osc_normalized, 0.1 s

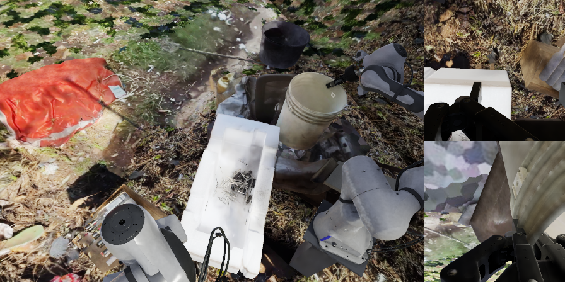R 308 -903 141, 52 -1 -85, 29 94 16, 7. L 382 215 334, -1 0 -100, 93 36 -1, 89. Camera 195 237 1096, 33 -45 -83, -81 -59 0

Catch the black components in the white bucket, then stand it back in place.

[-0.002, -0.001, -0.104, 0.000, -0.006, -0.003, 1.00, 0.000, 0.000, 0.000, 0.000, 0.000, 0.000, -0.99]
